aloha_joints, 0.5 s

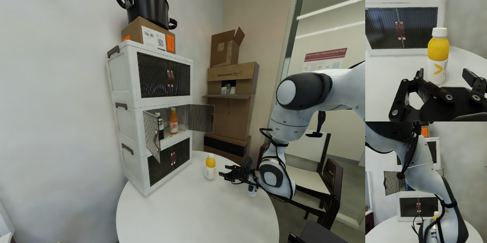R joints -34 46 -5 -124 126 106 11, 581 -224 106, 95 24 -21, 25 -97 -1, 89. Camera 164 339 612, 82 -51 -25, -53 -85 -1
[-0.593, 0.805, -0.083, -2.158, 2.199, 1.850, 0.194, 1.00]

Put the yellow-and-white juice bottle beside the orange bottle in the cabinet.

[-0.514, 0.930, -0.020, -1.936, 2.304, 1.977, 0.225, 0.99]
